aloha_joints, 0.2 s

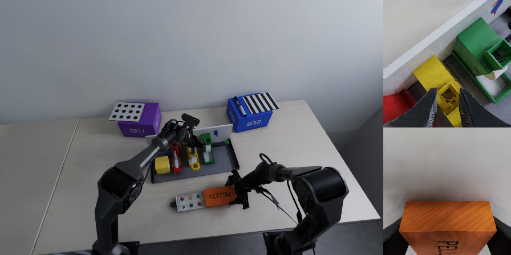R joints 13 100 -33 57 38 48, 208 -140 17, -4 50 -86, -100 -10 0, 72. L joints -34 117 -94 -2 44 3, 424 15 136, 39 -26 -88, -57 -82 -1, 24. Camera -77 17 874, 62 -1 -79, -6 -100 -3
[-0.591, 2.046, -1.642, -0.043, 0.773, 0.049, 0.24, 0.233, 1.748, -0.570, 0.994, 0.660, 0.838, 0.72]

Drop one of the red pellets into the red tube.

[-0.592, 2.023, -1.677, -0.046, 0.833, 0.036, 0.24, 0.230, 1.746, -0.568, 1.007, 0.649, 0.864, 0.43]
